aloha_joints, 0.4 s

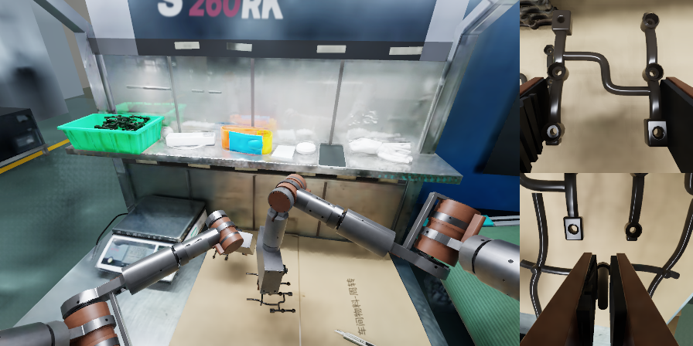R joints -20 88 33 -59 58 96 146, 597 -29 125, 3 13 -99, -100 -5 -3, 6. L joints -137 -104 134 -51 -4 70 -42, 790 50 59, 48 -14 -86, -28 -96 0, 55. Torso joints 477. Base. Camera 144 -3 714, 88 -3 -47, -3 -100 1
[-2.383, -1.812, 2.332, -0.898, -0.072, 1.219, -0.728, 0.76, -0.355, 1.539, 0.577, -1.021, 1.016, 1.673, 2.545, 0.09, 0.477, 0.000, 0.000, 0.000]

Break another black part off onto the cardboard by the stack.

[-2.381, -1.809, 2.388, -0.804, -0.098, 1.119, -0.764, 0.20, -0.358, 1.539, 0.578, -1.025, 1.023, 1.679, 2.544, 0.00, 0.477, 0.000, 0.000, 0.000]
